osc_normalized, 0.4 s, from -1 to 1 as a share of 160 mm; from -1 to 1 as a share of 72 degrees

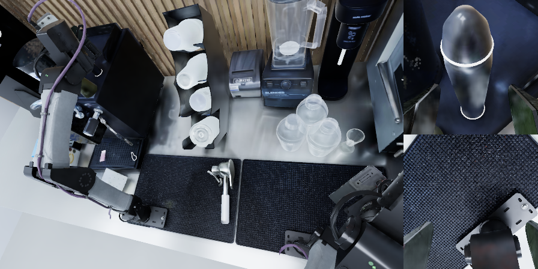R 94 -370 237, 44 -34 -83, -69 -71 -8, 87. L 439 438 435, 61 77 -20, 78 -63 -1, 65. Camera 7 -201 810, 38 36 -85, 18 -93 -32

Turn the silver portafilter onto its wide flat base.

[0.000, 0.000, 0.000, 0.000, 0.000, 0.000, -1.00, -0.248, -0.411, -0.042, -0.028, 0.029, -0.084, -0.52]
